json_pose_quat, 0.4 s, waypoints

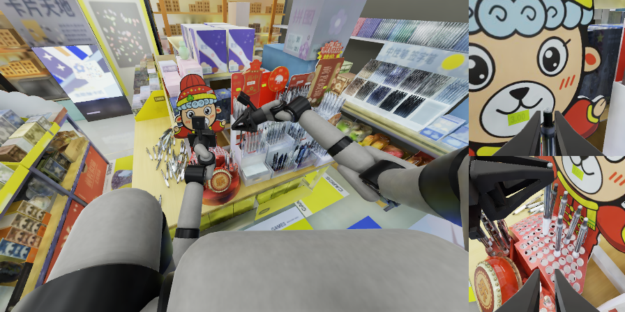R 579 46 332, 12 84 -53, 99 -15 -1, 11. L 592 169 328, 100 -1 10, -1 -100 -1, 10. Base. Camera 64 63 676, 71 -3 -71, -2 -100 2
{"right": {"position": [0.579, 0.046, 0.332], "rotation": [0.320, -0.662, -0.569, -0.367], "gripper": 0.011}, "left": {"position": [0.592, 0.169, 0.328], "rotation": [0.002, -0.672, 0.007, -0.740], "gripper": 0.010}, "base": [0.000, 0.000, 0.000]}

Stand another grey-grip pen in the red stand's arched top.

{"right": {"rotation": [0.321, -0.663, -0.568, -0.366]}, "left": {"position": [0.593, 0.169, 0.318], "rotation": [0.000, -0.672, 0.004, -0.740], "gripper": 0.000}}
